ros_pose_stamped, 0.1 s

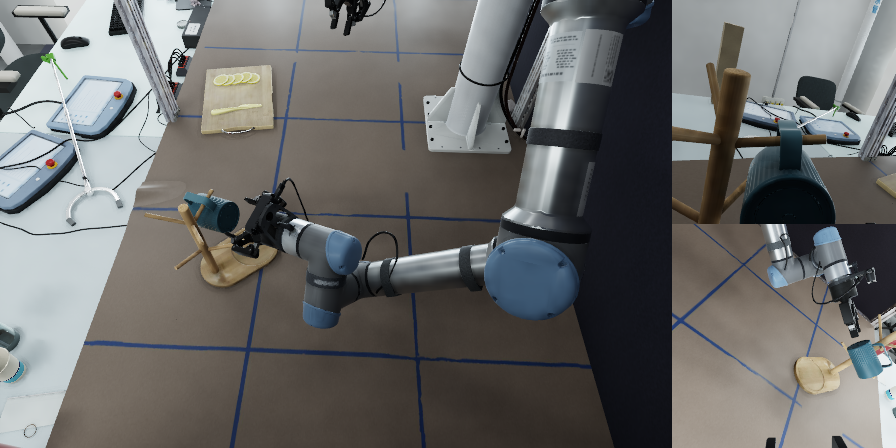R 409 79 387, 20 75 -64, 78 28 57, 41. L 630 563 216, 81 -48 -34, -40 -87 28, 87. Camera 381 1119 1011, 2 -56 -82, -100 -4 -1
right_pose: {position: {x: 0.4091, y: 0.0789, z: 0.3866}, orientation: {x: -0.435, y: -0.793, z: -0.414, w: 0.104}}
right_gripper: {position: 0.0412}
left_pose: {position: {x: 0.6304, y: 0.5633, z: 0.2159}, orientation: {x: 0.812, y: -0.098, z: 0.527, w: 0.233}}
left_gripper: {position: 0.0871}

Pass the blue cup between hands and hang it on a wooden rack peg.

right_pose: {position: {x: 0.4089, y: 0.0788, z: 0.3868}, orientation: {x: -0.435, y: -0.793, z: -0.414, w: 0.104}}
right_gripper: {position: 0.0417}
left_pose: {position: {x: 0.6207, y: 0.5691, z: 0.2338}, orientation: {x: 0.812, y: -0.097, z: 0.526, w: 0.233}}
left_gripper: {position: 0.0878}
